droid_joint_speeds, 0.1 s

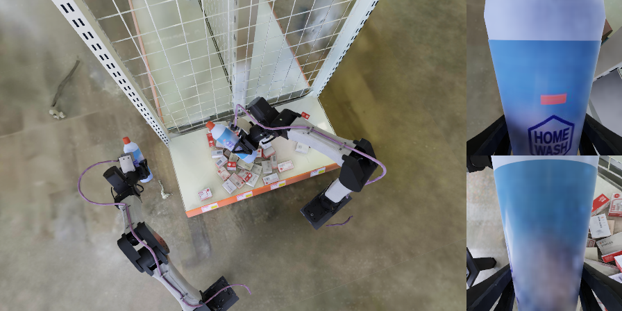R joints 12 98 78 -41 -36 -6, 382 -131 205, 27 65 -71, 53 -72 -46, 58. L joints -1 150 110 -3 27 10, 637 223 21, 65 -46 -61, -46 -87 18, 58. Camera 145 73 1075, 23 -18 -95, -62 -79 0

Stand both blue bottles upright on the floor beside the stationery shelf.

[0.24, 0.17, 0.07, 0.36, -0.06, 0.04, 0.80, 0.08, 0.23, -0.21, 1.34, 0.23, -0.17, 0.80]
